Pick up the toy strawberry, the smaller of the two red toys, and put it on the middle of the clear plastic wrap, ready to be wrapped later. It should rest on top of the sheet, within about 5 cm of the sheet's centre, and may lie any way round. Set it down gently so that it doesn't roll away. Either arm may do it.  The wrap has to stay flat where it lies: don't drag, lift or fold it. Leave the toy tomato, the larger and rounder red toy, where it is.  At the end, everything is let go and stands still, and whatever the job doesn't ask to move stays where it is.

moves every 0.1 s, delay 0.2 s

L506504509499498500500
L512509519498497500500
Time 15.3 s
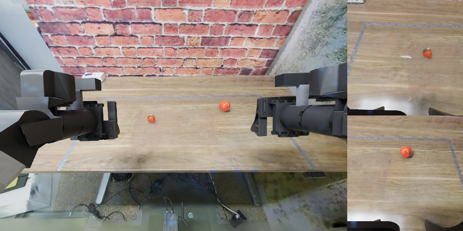C546 R570585317500568573600498502073 L444587314499570572600499503074

L517515529497494500500
L519524533494492499500
L519528533493490499500
L518526534494489500500
L518524534495489500500
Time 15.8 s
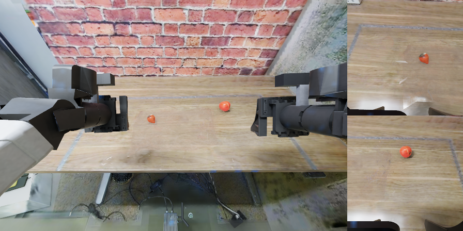C546 R570585317500568573600498502073 L451590325497571570600499506074

L518524535495489500500
L518526535495489500500
L518528534495489500500
L518530532495489500500
L518531531494489500500
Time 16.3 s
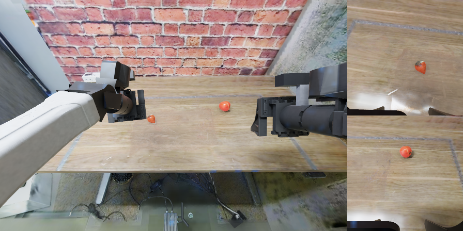C546 R570585317500568573600498502073 L460597340490574566599499516074

L518533530493489501500
L518535530494490501500
L511529519495492501500
L509529515495493501500
L508527514495493501500
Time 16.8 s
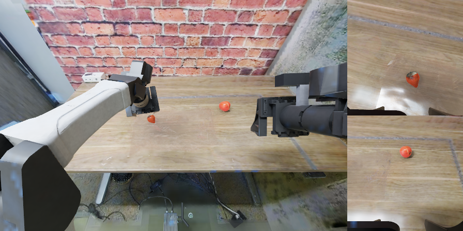C546 R570585317500568573600498502073 L467604352485577563597499525074

L510528517495493501500
L508528509494495501500
L506529506495496501500
L504527504495496501500
L503526504495496501500
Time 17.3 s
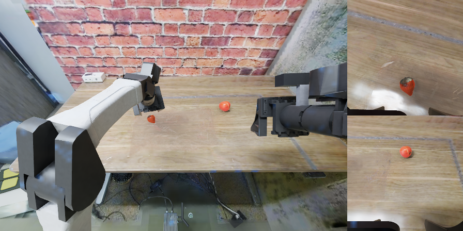C546 R570585317500568573600498502073 L470610359482578560595499531074

L503527503495496502500
L503527501495497502500
L504527501495497502500
L504526501495497502500
L503526501495497501500
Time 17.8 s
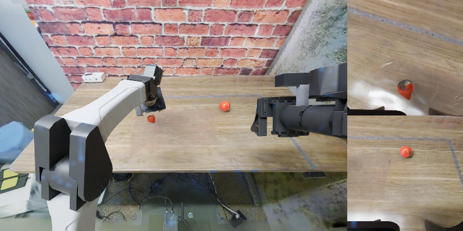C546 R570585317500568573600498502073 L471613361480579559594499534074

L502524499495498502500
L501522498495498502500
L501520497495499502500
L501519497495499502500
L501519496495499502500
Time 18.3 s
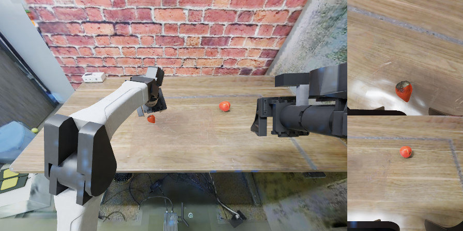C546 R570585317500568573600498502073 L471615363479579558594499535074

L501520496495499502500
L501518496496499501500
L501511497
L500505498
L499503498
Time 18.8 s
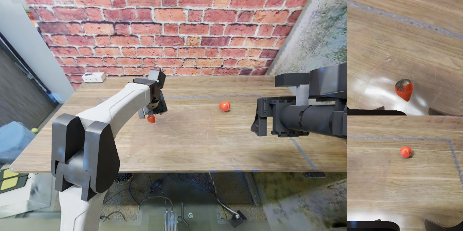C546 R570585317500568573600498502073 L472619362478581555593501536074

L499503498
L499503498
L500503498
L499503498
L500502499
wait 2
